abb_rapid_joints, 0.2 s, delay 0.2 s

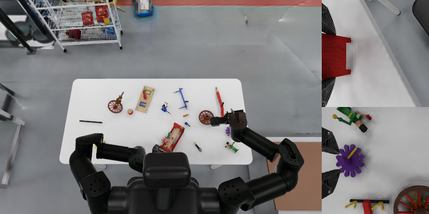R joints -70 -70 94 -112 18 46 73, 399 -426 75, 1 -26 -97, 100 3 1, 29. L joints -56 37 -103 -128 -82 -16 -72, 273 -15 37, 43 -25 -87, 50 86 0, 74. Camera 29 1 1346, 37 1 -93, 1 -100 -1
T_ROB_R: MoveAbsJ [-69.9,-70.2,94.4,-112.2,17.9,46.5,72.5], vmax, fine, tool0;
T_ROB_R: g_MoveTo 29.2;
T_ROB_L: MoveAbsJ [-56.2,37.4,-103.1,-127.7,-81.7,-16.1,-71.8], vmax, fine, tool0;
T_ROB_L: g_MoveTo 74.0;

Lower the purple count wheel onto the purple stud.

T_ROB_R: MoveAbsJ [-68.7,-69.5,94.6,-110.3,17.0,45.5,70.6], vmax, fine, tool0;
T_ROB_R: g_MoveTo 29.3;
T_ROB_L: g_MoveTo 32.8;
